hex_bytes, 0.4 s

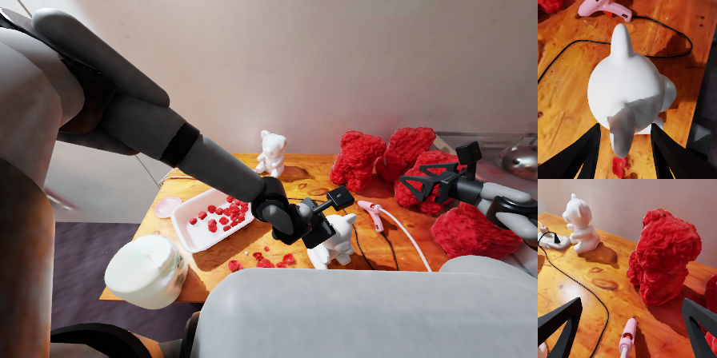R 414 355 364, -45 34 83, 88 0 48, 89. L 145 429 235, 61 76 22, 34 1 -94, 44. Base. Camera 621, 1 72 69, 100 -1 0

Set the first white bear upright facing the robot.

8008008008008008000278137F880080880A7FC838800800800
